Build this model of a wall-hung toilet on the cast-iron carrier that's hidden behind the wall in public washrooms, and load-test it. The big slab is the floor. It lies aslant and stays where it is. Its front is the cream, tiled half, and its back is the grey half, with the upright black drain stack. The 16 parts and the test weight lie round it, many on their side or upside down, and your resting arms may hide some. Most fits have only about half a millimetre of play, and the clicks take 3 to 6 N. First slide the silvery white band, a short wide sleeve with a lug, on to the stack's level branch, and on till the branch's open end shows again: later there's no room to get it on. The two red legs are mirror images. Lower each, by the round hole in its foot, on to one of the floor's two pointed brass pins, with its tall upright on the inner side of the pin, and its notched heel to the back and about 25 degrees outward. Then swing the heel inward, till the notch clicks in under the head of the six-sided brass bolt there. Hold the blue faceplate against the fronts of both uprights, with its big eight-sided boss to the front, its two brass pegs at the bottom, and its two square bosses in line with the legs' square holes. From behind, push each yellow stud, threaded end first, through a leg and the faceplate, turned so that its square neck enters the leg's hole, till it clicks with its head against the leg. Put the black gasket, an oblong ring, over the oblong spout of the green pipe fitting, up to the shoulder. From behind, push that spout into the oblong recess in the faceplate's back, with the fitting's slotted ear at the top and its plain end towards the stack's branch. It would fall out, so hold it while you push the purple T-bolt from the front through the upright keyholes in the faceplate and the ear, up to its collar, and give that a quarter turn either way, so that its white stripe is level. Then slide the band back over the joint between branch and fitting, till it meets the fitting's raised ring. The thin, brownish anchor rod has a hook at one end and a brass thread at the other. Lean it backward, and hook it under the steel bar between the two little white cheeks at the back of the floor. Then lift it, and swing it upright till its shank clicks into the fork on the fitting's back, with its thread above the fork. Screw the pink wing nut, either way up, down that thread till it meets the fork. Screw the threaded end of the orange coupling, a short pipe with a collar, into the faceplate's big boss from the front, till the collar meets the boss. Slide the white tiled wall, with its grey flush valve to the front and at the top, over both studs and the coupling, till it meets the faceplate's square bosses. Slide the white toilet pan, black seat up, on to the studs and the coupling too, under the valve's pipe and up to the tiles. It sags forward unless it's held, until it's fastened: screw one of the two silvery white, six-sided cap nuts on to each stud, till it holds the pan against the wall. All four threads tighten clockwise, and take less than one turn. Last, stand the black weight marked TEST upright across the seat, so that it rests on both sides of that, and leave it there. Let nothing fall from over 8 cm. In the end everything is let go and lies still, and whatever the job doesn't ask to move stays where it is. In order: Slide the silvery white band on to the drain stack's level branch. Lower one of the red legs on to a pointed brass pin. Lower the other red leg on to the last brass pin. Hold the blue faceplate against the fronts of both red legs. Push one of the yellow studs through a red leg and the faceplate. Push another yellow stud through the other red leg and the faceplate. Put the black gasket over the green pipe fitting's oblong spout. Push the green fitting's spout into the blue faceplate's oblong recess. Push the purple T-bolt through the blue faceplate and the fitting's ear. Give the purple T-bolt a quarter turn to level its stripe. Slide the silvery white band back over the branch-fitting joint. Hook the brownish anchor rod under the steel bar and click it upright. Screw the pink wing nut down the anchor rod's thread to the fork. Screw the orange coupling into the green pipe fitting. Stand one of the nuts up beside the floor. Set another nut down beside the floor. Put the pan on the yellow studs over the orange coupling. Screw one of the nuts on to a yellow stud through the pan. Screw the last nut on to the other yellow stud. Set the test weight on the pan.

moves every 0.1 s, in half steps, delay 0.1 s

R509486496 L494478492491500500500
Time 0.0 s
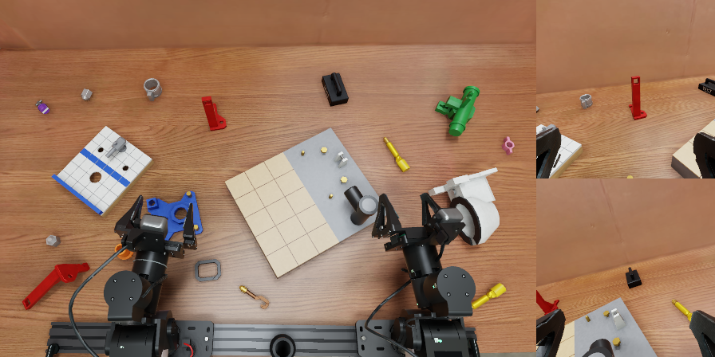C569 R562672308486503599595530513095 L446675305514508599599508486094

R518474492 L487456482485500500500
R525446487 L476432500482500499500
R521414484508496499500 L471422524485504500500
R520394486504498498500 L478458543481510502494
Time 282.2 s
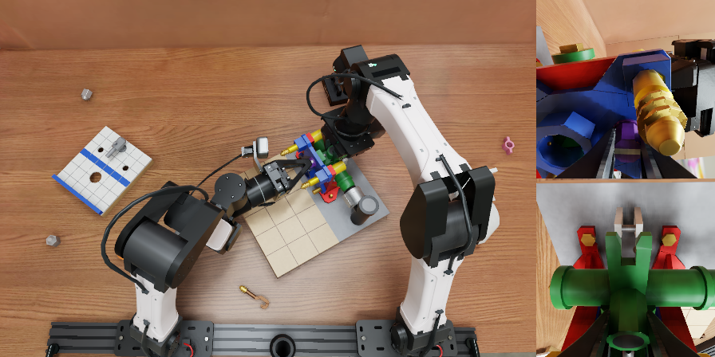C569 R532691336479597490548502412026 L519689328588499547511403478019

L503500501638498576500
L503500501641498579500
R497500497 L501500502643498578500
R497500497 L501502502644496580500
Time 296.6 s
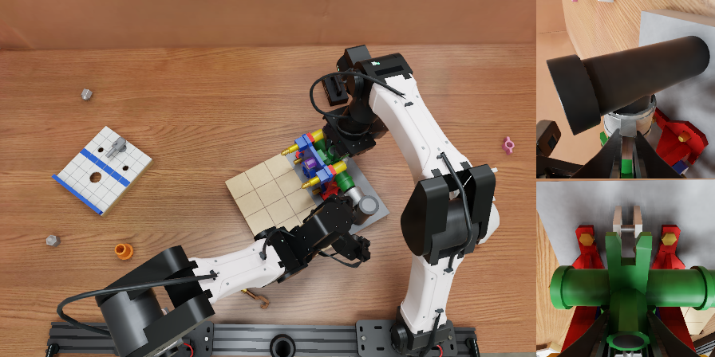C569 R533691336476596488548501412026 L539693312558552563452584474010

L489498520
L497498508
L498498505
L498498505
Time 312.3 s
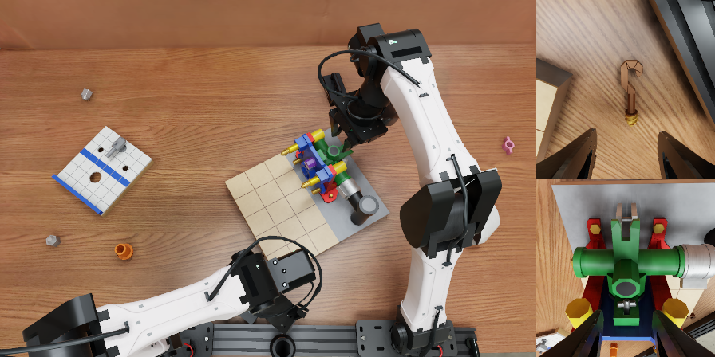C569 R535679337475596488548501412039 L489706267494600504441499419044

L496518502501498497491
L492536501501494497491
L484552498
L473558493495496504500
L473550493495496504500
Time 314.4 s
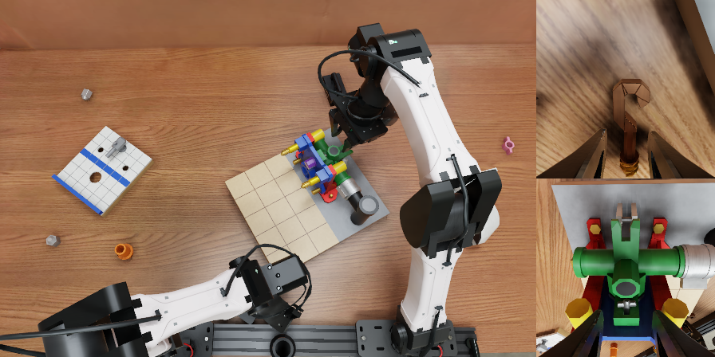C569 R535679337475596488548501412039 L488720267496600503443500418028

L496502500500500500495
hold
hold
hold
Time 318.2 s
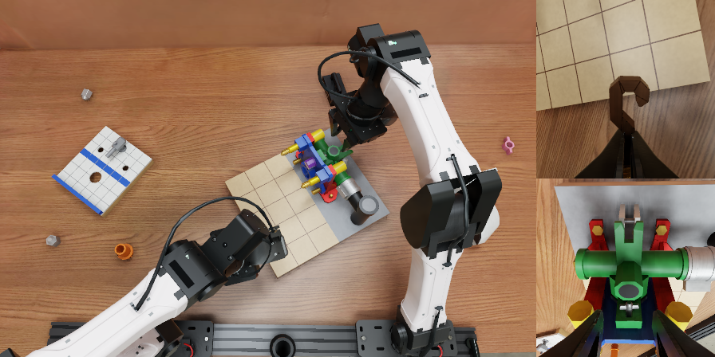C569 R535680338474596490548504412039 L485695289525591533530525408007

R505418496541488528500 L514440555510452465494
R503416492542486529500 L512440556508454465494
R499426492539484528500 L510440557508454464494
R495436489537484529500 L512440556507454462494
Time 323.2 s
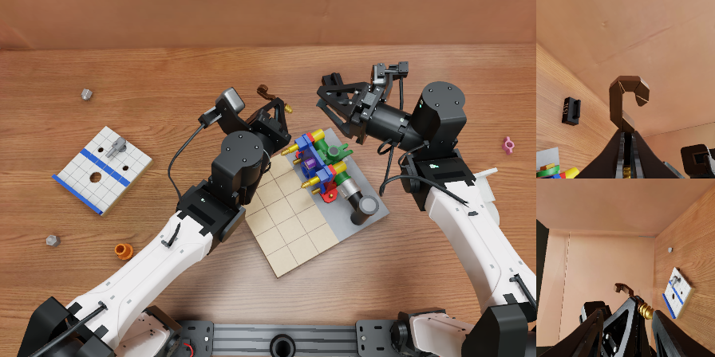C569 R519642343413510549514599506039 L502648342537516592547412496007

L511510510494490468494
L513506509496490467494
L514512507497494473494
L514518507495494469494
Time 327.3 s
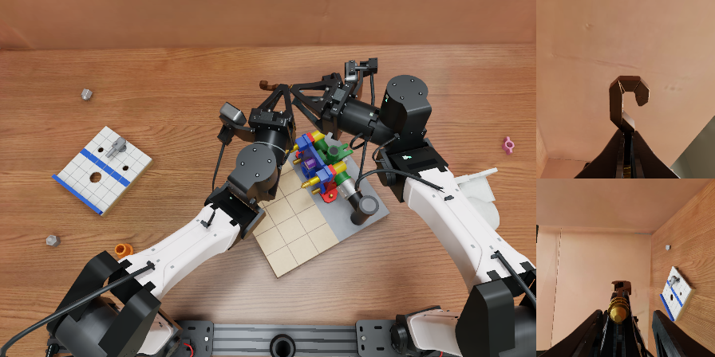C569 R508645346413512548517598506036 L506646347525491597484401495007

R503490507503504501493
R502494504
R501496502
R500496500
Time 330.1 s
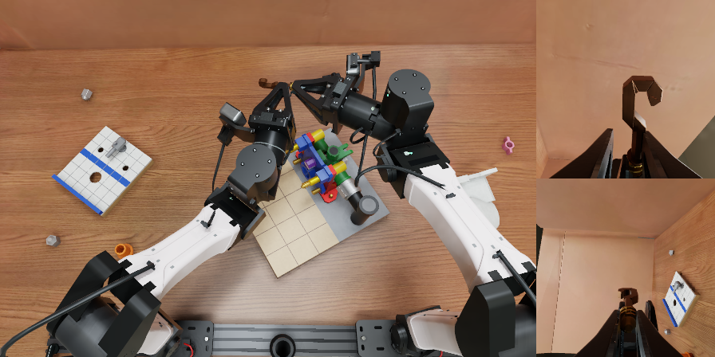C569 R509642347413511549516598507014 L505646347525491597484401495022

R503508501 L491500467
R503508501 L491496471
R501510502 L486482473
R503510501 L487478475505496496500
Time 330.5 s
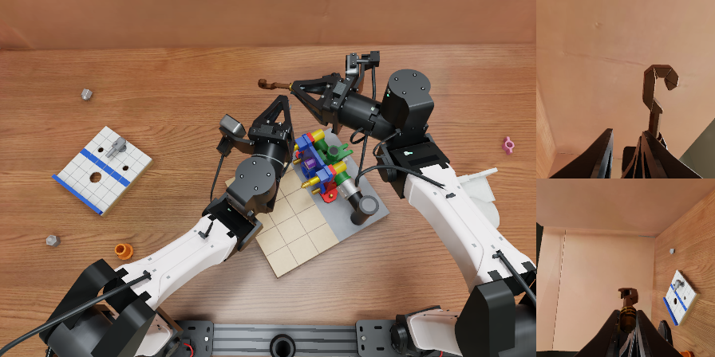C569 R508642347413510549516598508014 L505649342526493596486401497022

R503510501 L487480477505496496500
R502510499 L487482477
R500506500 L486480478505498496500
L486478484505498496500
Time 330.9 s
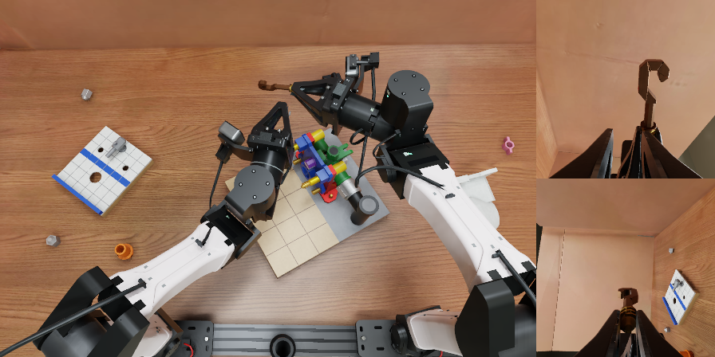C569 R508643347413511548516598507014 L505649339526494596486401497022

L489478490505498496500
L490480493505498496500
L490480493505498496500
L492480493505498496500
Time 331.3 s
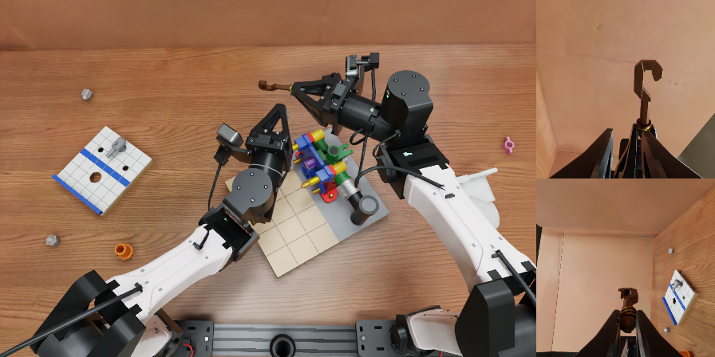C569 R508643347413511549516598507014 L504649338526493596486401497022

L493480494
L497488497
L497494499
hold
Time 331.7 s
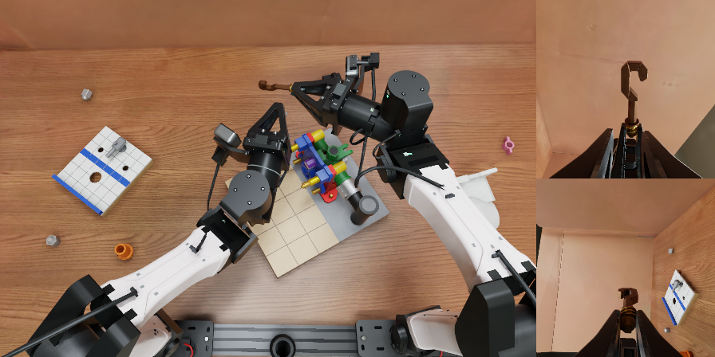C569 R509643347413511549516598507014 L503647338525491597484401495022

hold
R527516506 L495502485505506511500
R551530510 L490508467513510523500
R551532510 L490506469513510523500
R554538508501498493490 L498510472512514527500
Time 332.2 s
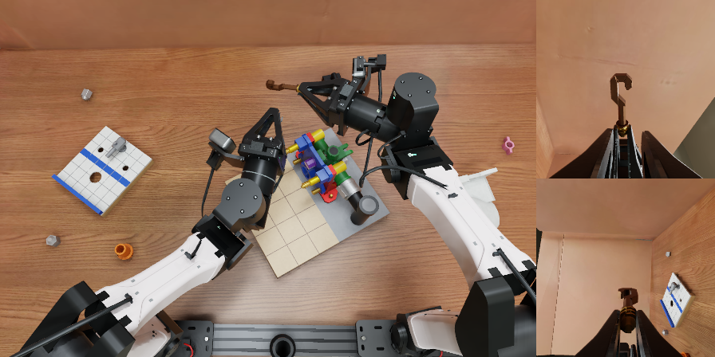C569 R513645349415511551516598506014 L501647335525489596488401491022

R557544505503496488490 L501516473512516532500
R560544506504496485490 L502516471512518532500
R557546505506494473490 L503520468516520535500
R552544503506492464490 L499524468520522539500
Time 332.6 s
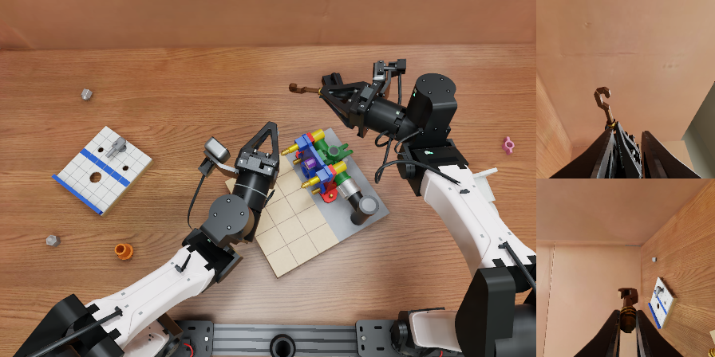C569 R523653350417518553522598501014 L500649329533487593501401486022

R555528510516488458490 L497536469522524543509
R557504520529484456490 L499542468521524547509
R562502525530478456490 L502546471522526549508
R564512524528474455490 L503546472524526548505
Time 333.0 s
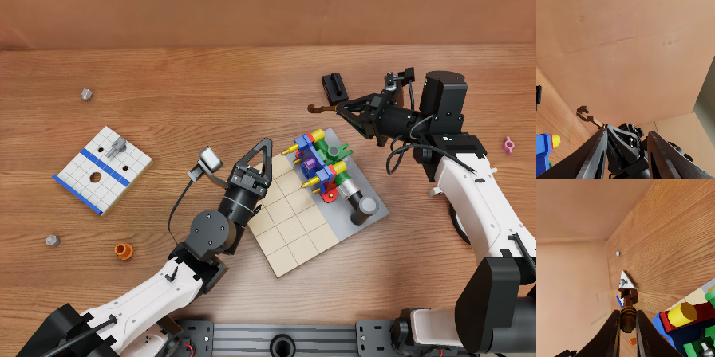C569 R533664349421539547541591492014 L497655324544485589518405475031

R567520527528470455490 L504548474523528547507
R568524529526466455490 L506554475521528547505
R550508528529472467490 L510544482515522537500
R550514528528468470490 L511548486514522535505
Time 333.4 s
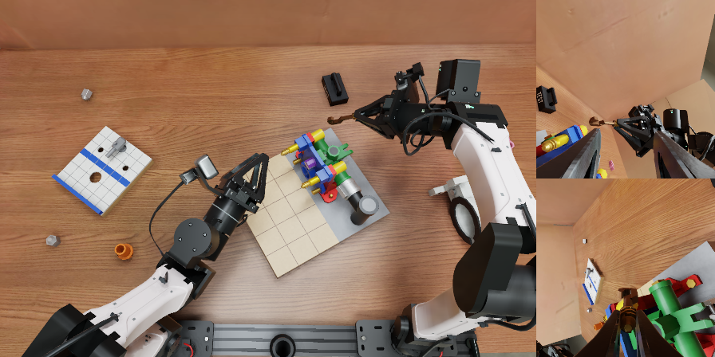C569 R543672350426556537559581496014 L494661320555485582534414461039

R553522520519466469490 L507552486515522537505
R546518523518472477490 L505550491510518533500
R546528523519466478490 L508554488512522536505
R546534519512462479490 L506556489516524536505
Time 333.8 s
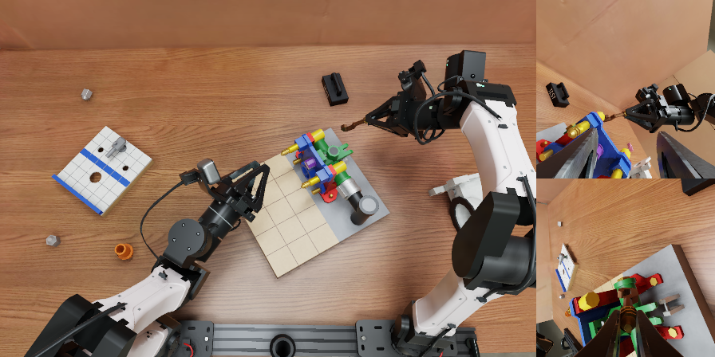C569 R550678351429565526568573504014 L494667319563489577544424452044

R546546519510454482490 L507568490517524543507
R543556518511452486490 L510574489517526547505
R525558513513448494490 L512568488520528548506
R512556508513448501490 L513564490523528547500
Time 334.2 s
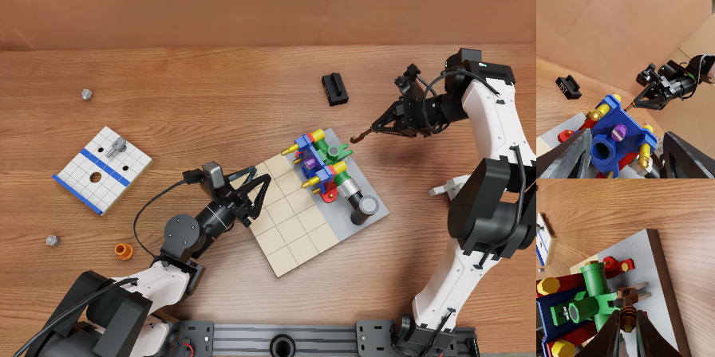C569 R556688351430571507571569513014 L493675319571496570553438442053

R495550504514452507490 L516562491524528544507
R486546504514456511490 L517560494524528544505
R487524506515468509490 L520552500524528544500
R492506512517480508490 L523544507526528543500
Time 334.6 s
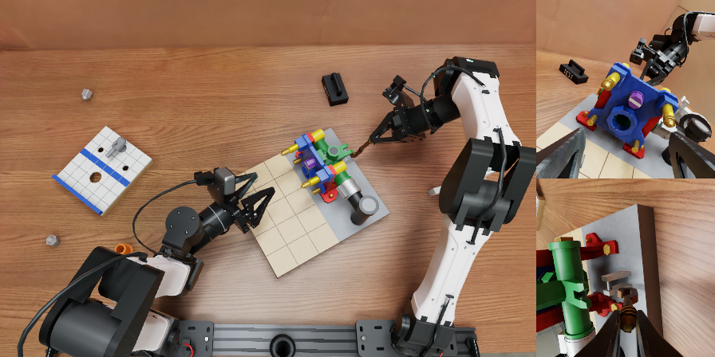C569 R556698349428569490565571526014 L494686317579508561558456431060

R492492512515490504490 L531532515532528541500
R491488513513494505490 L535528519533528540500
R490488511509496505490 L541526523532528541500
R492488510509496505490 L545522526532526541500
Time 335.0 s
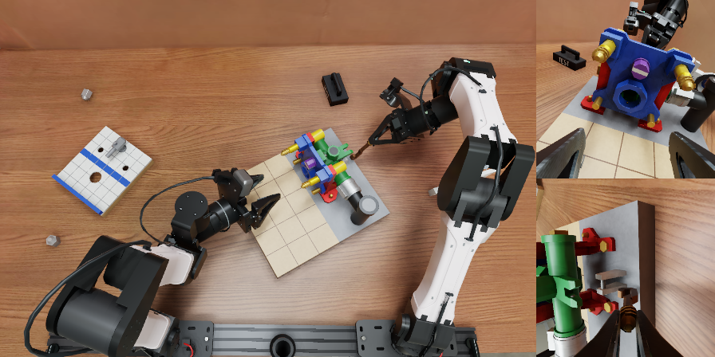C569 R556699349428569489563571531014 L497693319582521553557477421060

R492488512509496505490 L553514529529524531500
R493492510504498505490 L553510531525518522500
R495496504 L547514531516512517500
R496502500 L535512528510506513500
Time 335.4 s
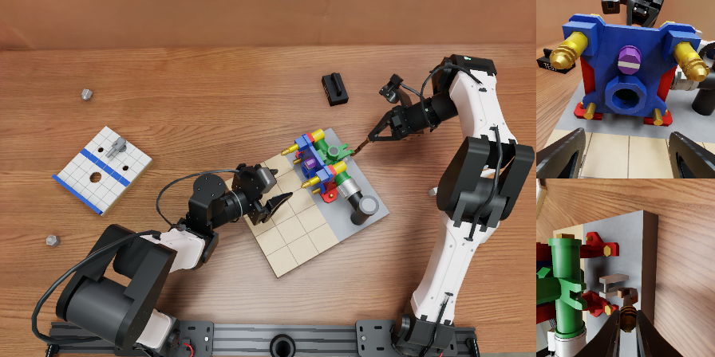C569 R555698351428569490562570536014 L505695322584528546549495413060

R497504499 L528508529508502507500
L526506528
L524508524
L522506525
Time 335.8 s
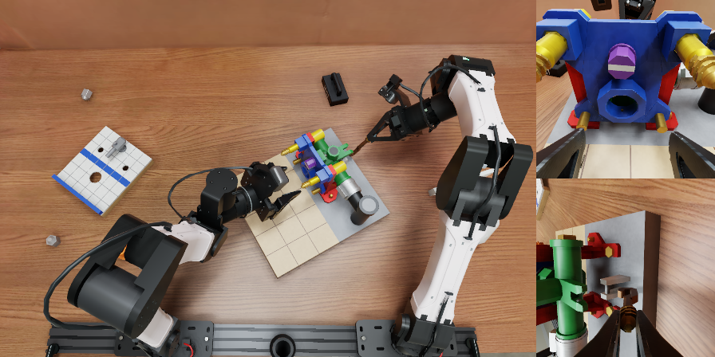C569 R555698351427568490561571535014 L509697324584530545547500412060

L522504525
L522504525
L521502523
L518502520
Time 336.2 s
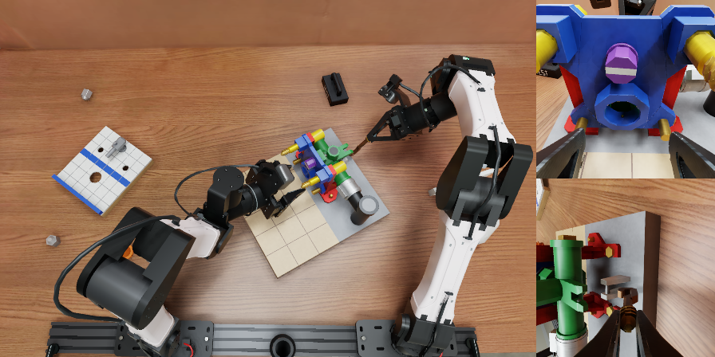C569 R555698351427568490561571535014 L511698326584531545547501412060

L513500518
L509500516
L509500516
L508500514
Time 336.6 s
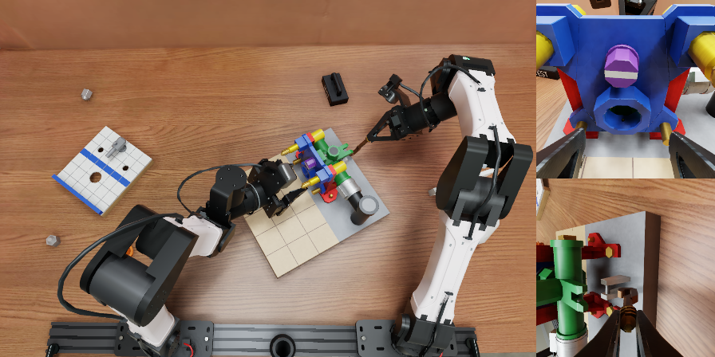C569 R555698351427568490561571535014 L512698326584531545547502412060

L508498514
L507498510
L505500506
hold
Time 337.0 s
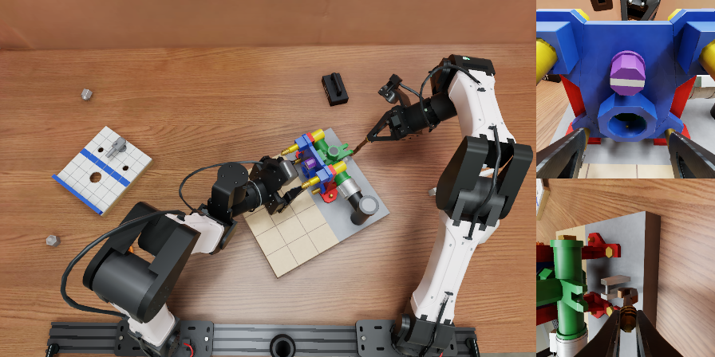C569 R555698351427568490561571535014 L513698328584530546547502412060

hold
hold
hold
hold
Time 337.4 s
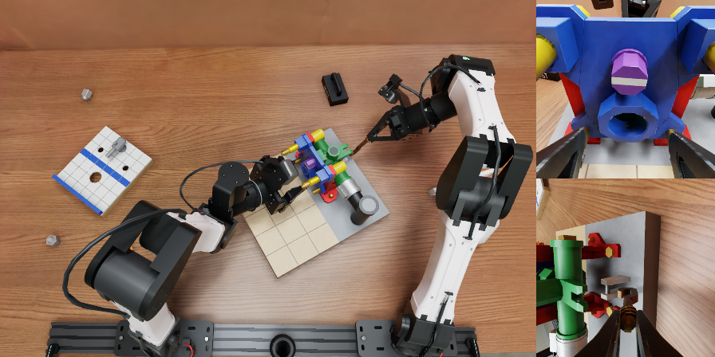C569 R555698351427568490561571535014 L513698328584530545547501412060

R498506496
R496512495
R493516494
R491520489
R488516483494502501490
R487510482
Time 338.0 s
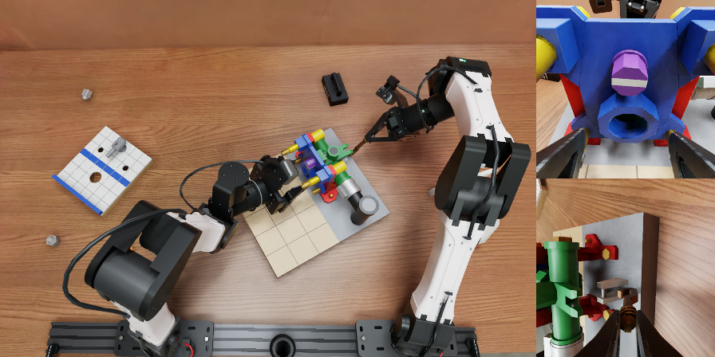C569 R554700351427568490561571536014 L513698328584530546547501412060

R491502484
R493494490
R496492491
R498492490
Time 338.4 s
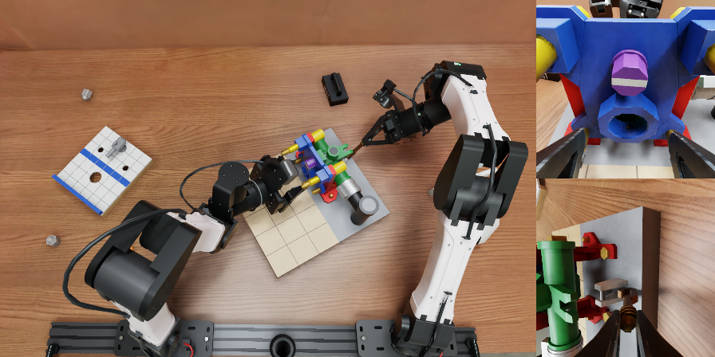C569 R553702350427567489561572533014 L513698328584530546547501412060

R498492490
R499492492
R499492494
R500492496
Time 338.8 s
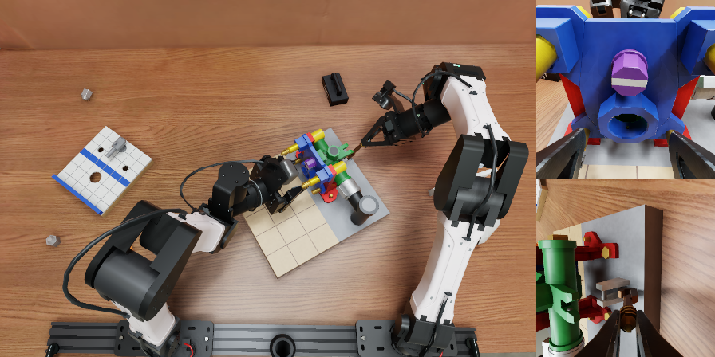C569 R552702349426567489560573533014 L513698328584530546547501412060

R501492497
R502492499
R503494501
hold
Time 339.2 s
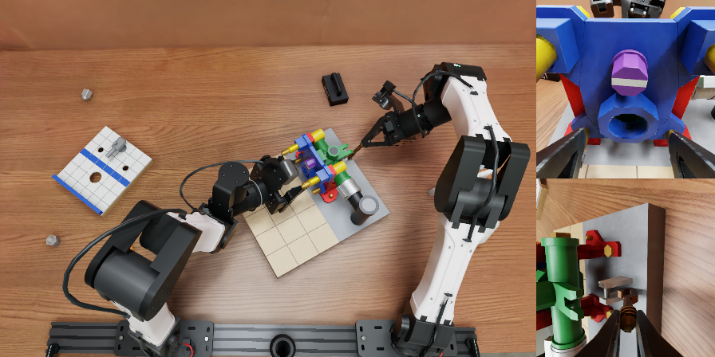C569 R552701349427567489561572533014 L513698328584530546547501412060

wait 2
R498500501
R496502500
R492502497
R491500495
R491500495
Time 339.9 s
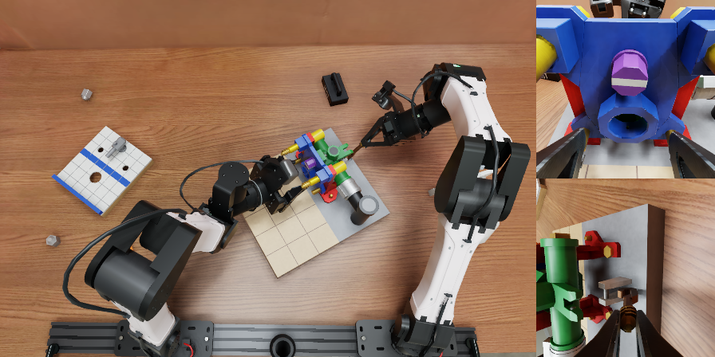C569 R552701349427568489561572534014 L513698328584530546547501412060

R495498498
hold
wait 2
R497500497
R494500496
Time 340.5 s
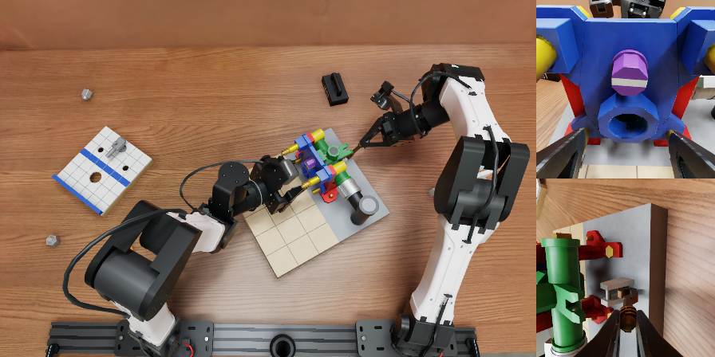C569 R551701349427568489561572533014 L513698328584530546547501412060

R491500495
R489500496
R489498494
R489498494
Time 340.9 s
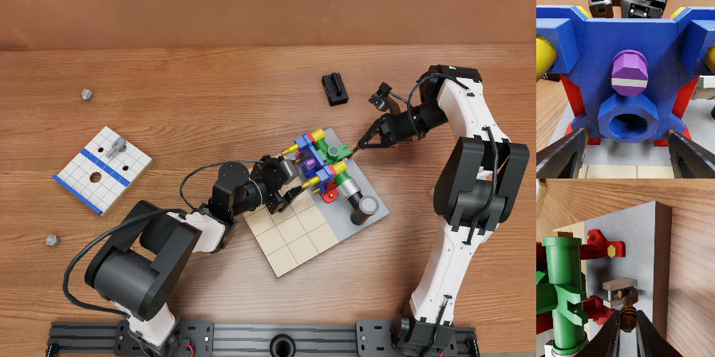C569 R550701348427568489561571534014 L513698328584530546547501412060

R489498494
R489500496
R489500496
R489500494
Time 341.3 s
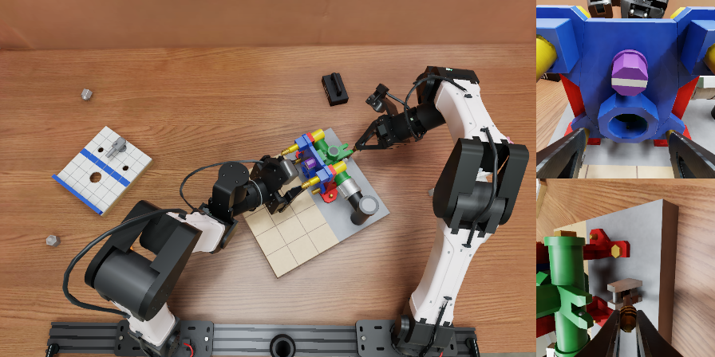C569 R548701347428568489562571534014 L513698328584530546547501412060

R491498495
R495498498
hold
hold
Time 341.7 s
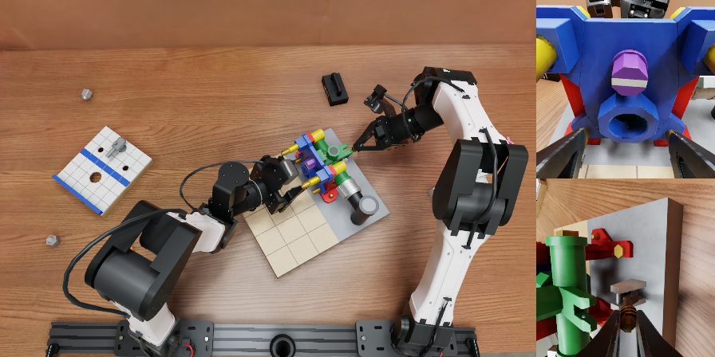C569 R547701346428568489562571534014 L513698328584530546547501412060

hold
R497498497 L509502505
R497494497498498501490 L519504509
R498494496 L518504510
R498492501 L516504510
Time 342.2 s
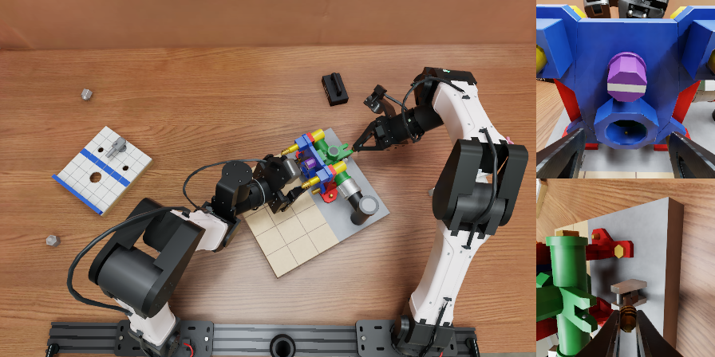C569 R547701346428568489562571534014 L515699329584530545547501412060

R500488500 L514504511
R500486500 L514504511
R503482503 L508502507499500498494
R509478505502500499490 L502502504499498498494
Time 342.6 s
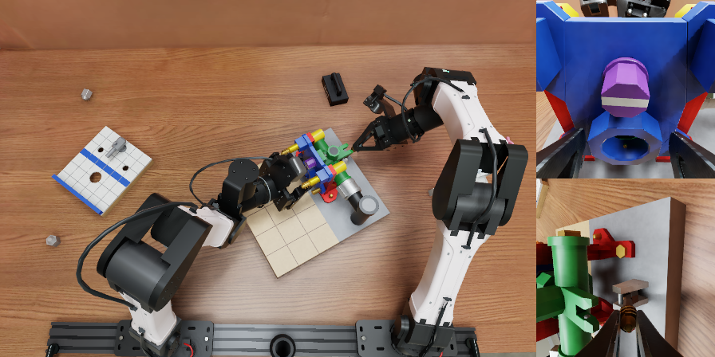C569 R547701346427568489561572534014 L518699330584530545547501412059

R511482504
R514484507 L500502500497500499491
R514480507 L498504501498500501491
R512482508 L500502500498500501490
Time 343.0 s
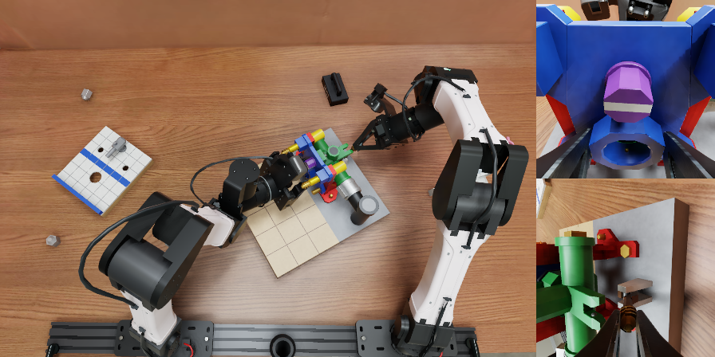C569 R547699346427567488561572533014 L518699331584529545547501412049

R511488506 L498502501498500501493
R511490506
R510490507
R510490507
R510490507 L498502501500500500460
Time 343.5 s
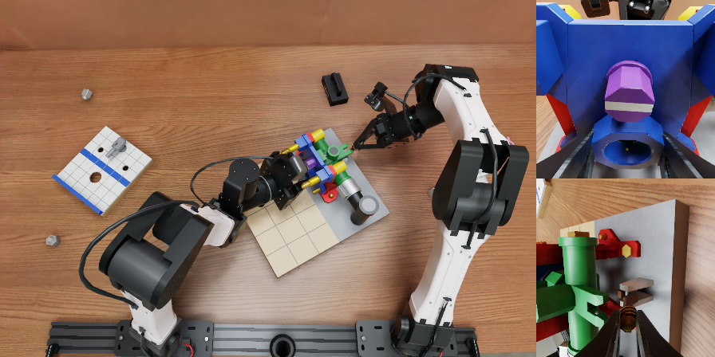C569 R547698346427568488561571534014 L518699331584529545547501412044

R509494505
R506496504
R503500503
hold
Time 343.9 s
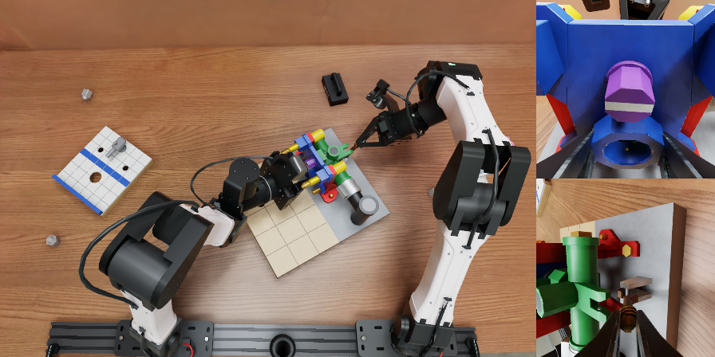C569 R548697347428569489562570535014 L518699331584529545547501412044

hold
hold
hold
hold
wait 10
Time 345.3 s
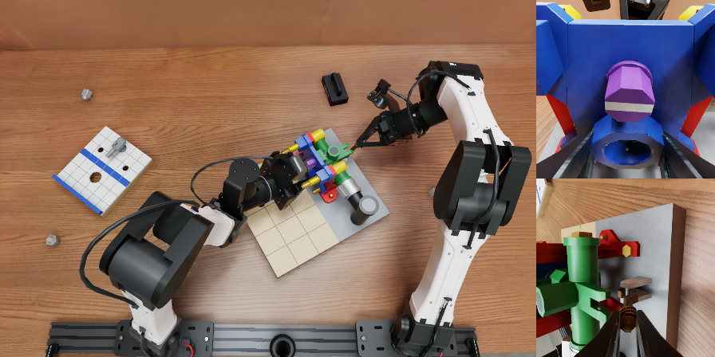C569 R548697347428568489561571535014 L518699331584529545547501412044

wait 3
R496496500505500491490 L498500501
R488494499512500483490 L495500504
R486488493515500471490 L497500503
R488484488519500459490
